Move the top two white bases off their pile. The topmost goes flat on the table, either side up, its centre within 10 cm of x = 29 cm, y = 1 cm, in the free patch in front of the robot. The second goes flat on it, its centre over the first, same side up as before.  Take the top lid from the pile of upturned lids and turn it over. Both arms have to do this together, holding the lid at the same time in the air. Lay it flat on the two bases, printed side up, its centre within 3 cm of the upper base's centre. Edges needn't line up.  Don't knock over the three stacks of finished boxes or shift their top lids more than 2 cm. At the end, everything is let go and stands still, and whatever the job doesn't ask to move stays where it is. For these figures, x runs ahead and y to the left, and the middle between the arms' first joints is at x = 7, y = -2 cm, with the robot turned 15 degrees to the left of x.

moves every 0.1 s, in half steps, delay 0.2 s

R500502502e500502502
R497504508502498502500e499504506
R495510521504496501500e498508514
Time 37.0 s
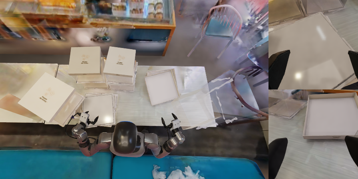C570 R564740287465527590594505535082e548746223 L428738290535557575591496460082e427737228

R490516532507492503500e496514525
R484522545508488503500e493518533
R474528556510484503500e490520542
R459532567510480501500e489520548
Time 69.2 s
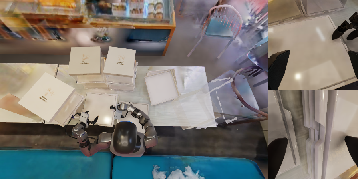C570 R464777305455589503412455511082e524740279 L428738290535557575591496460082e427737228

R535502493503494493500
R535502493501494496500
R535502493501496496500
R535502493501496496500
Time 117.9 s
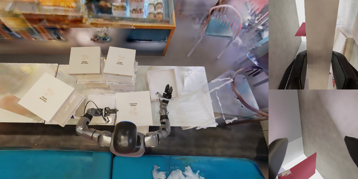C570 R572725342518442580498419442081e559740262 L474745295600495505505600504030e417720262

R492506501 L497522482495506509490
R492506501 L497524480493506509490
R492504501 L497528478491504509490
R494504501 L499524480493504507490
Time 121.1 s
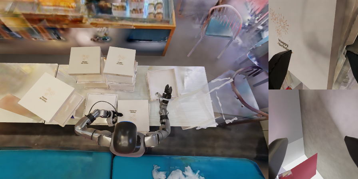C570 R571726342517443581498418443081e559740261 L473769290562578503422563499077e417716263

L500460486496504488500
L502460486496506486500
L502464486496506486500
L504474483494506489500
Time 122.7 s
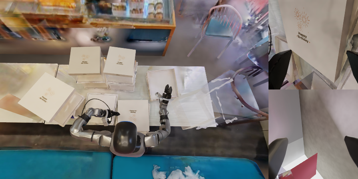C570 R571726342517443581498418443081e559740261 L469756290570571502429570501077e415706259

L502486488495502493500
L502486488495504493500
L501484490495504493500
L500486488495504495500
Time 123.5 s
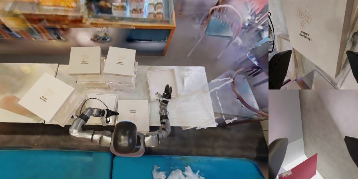C570 R571726342517443581498418443081e559740261 L468753290572569502431572500077e415704258

L504492487495504495500
L505492489495502495500
L505494489495502495500
L503494490495502497500
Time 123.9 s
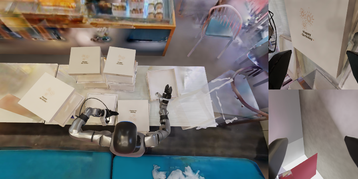C570 R571726342517443581498418443081e559740261 L468752290573568502432573501077e415704258

L505494489495502497500
L505494489495502497500
L505494489495502495500
L505494489495502495500
L505494489495502497500
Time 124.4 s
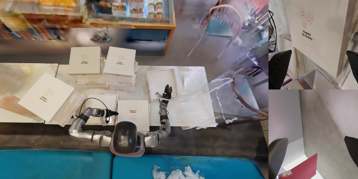C570 R571726342517443581498418443081e559740261 L468752290573568502432573501077e415704258

L503496490495504497500
L503496490495504497500
L505494489495504495500
L505494489495504497500
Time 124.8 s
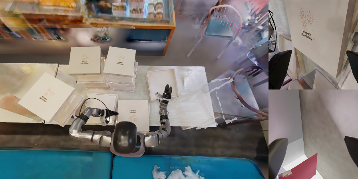C570 R571726342517443581498418443081e559740261 L468752290573568502432573500077e415704258

L505494489
L506496489
L506496487495502495500
L506494487495502495500
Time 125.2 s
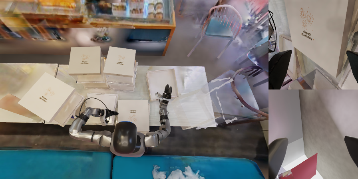C570 R571726342517443581498418443081e559740261 L467752290573569502431573501077e415704258

L505494489495502495500
L506494489495504497500
L506494489495504497500
L506494489495502495500
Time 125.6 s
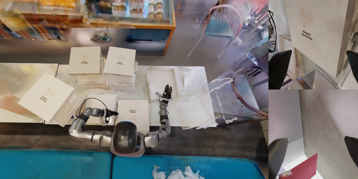C570 R571726342517443581498418443081e559740261 L467752290573569502431573500077e415704258

L506494487495502495500
L506494489495502495500
L504496487495504497500
L506496487495504495500
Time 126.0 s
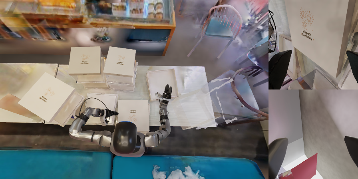C570 R571726342517443581498418443081e559740261 L467752290573569502431573500077e415704258

L505496489495504495500
L505496489495504497500
L505496489495504497500
L505496489
L506494487495502495500
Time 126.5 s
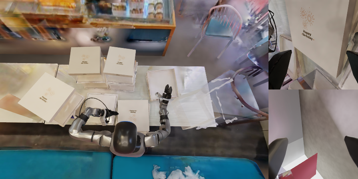C570 R571726342517443581498418443081e559740261 L467752290573569502431573500077e415704258

L506494487495502495500
L505494489495502497500
L506494489495504497500
L506494489495504497500
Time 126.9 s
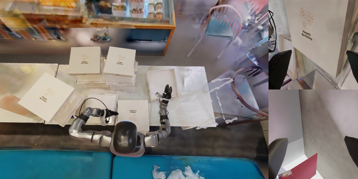C570 R571726342517443581498418443081e559740261 L467752290573568502432573500077e415704258

L506494487495502495500
L506494487495502495500
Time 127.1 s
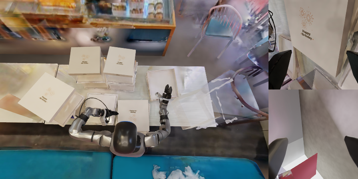C570 R571726342517443581498418443081e559740261 L467752290572569502431572500077e415704258

done
